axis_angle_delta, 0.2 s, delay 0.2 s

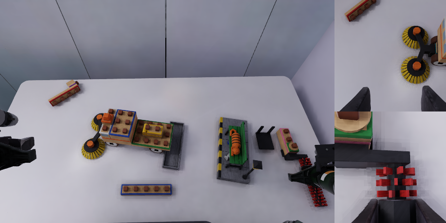R 214 -497 28, 49 -20 -85, -2 -97 22, 30. L 209 294 278, 70 -5 -72, -5 -100 2, 46. Camera 2 -33 704, 55 -1 -83, -2 -100 0

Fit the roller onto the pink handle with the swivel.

right position: 0.0 0.0 0.0; rotation: -0.78 -0.62 0.11 0.1; gripper: 4.4
left rotation: 0.64 0.12 0.76 0.1; gripper: 4.6
